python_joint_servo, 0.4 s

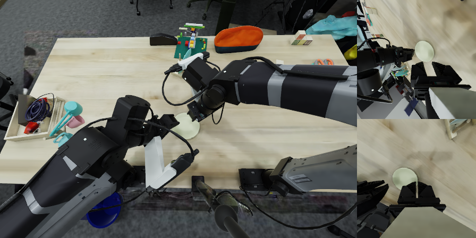R joints 47 95 61 -43 -1 12, 229 2 38, 13 18 -97, 58 -81 -7, 4. L joints -33 36 22 -39 13 108, 160 96 71, 37 -51 -78, -45 63 -63, 37. Camera 11 52 532, 37 4 -93, 2 -100 -3
right.servo_j([0.817, 1.662, 1.064, -0.745, -0.021, 0.206])
right.gripper.move(0.004)
left.servo_j([-0.572, 0.635, 0.389, -0.676, 0.232, 1.879])
left.gripper.move(0.037)

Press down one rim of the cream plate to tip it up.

right.servo_j([0.831, 1.688, 1.060, -0.742, -0.014, 0.211])
right.gripper.move(0.003)
left.servo_j([-0.572, 0.636, 0.389, -0.676, 0.236, 1.879])
